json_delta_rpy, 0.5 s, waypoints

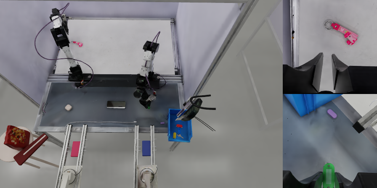R -296 -297 64, -56 -47 -69, -73 66 15, 22. L 390 451 156, 41 8 -91, 19 -98 0, 16. Camera -867 -251 1406, 45 1 -89, 1 -100 0

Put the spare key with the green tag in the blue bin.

{"right": {"position": {"x": 87.9, "y": 106.1, "z": 113.5}, "rotation": {"roll": 5.2, "pitch": 9.2, "yaw": -30.9}, "grip": 0.00}, "left": {"position": {"x": -0.2, "y": 0.1, "z": 0.0}, "rotation": {"roll": 0.0, "pitch": 0.1, "yaw": 0.0}}}
